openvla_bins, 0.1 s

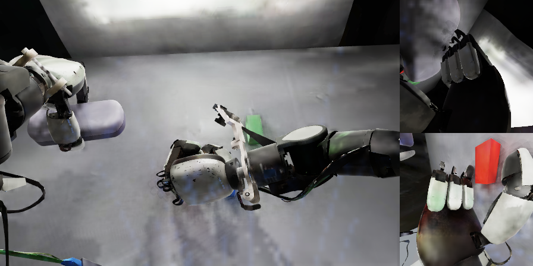R -24 51 525, -26 -14 96, 91 -37 19, 62, tips 15 110 83, 16 23 89, 22 76 16, 40 75 8, 57 72 -1. L -221 -13 468, 42 49 77, -11 -81 58, 66, tips 31 -114 76, 33 -21 79, 18 -74 12, 32 -73 -2, 46 -74 -15. Camera 483, -5 -57 -82

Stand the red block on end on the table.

128 128 128 128 128 128 52 129 122 127 129 135 127 128 128 128 128 128 128 128 128 128 128 128 128 128 128 128 60 128 128 128 128 128 128 128 128 128 128 128 128 128 128 128
